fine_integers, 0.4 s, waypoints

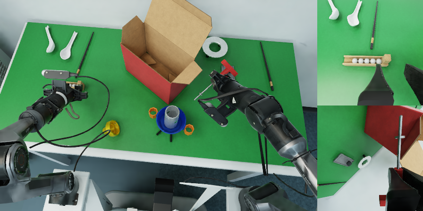R 317 -154 233, 71 30 -64, 26 73 63, 14. L 339 332 81, 70 -1 -71, -2 -100 -1, 43. Camera -30 1 861, 38 2 -93, 7 -100 0
31653,-15410,23276,6604,22787,6977,1367,33925,33210,8139,29040,-340,11978,4312

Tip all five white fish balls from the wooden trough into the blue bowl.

35196,-19516,21681,9452,23019,6138,0,33926,33200,8161,29041,-328,11975,4238
